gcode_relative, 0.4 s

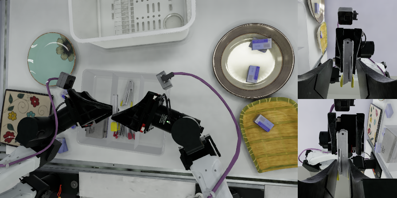R 267 -14 188, 37 93 -2, -2 -1 -100, 17. L 282 16 179, 48 -87 -3, 3 -2 100, 41. Camera 298 -197 707, 2 20 -98, 1 -98 -20

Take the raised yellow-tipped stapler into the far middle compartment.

T1 G91 G1 X0.3 Y-0.2 Z-0.7 A-0.1 B0.1 C-0.1 S2.3
T2 G91 G1 X1.2 Y-0.2 Z-0.1 A0.0 B0.0 C0.0 S41.8
